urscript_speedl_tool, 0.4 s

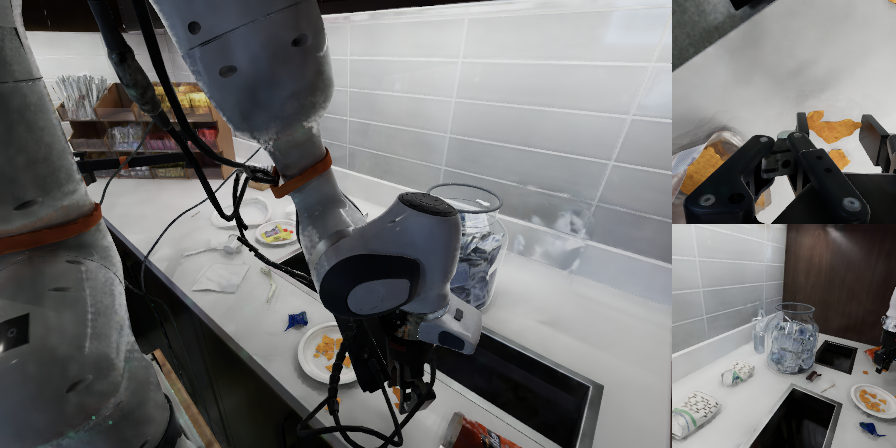R 101 502 338, -1 100 -1, -25 0 97, 44. Camera 550, 0 48 88, 100 1 0

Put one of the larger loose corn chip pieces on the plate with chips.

speedl(in_tool([0.068, 0.132, 0.005, 0.01, 0.01, -0.64]), a=5)
rq_move(128)
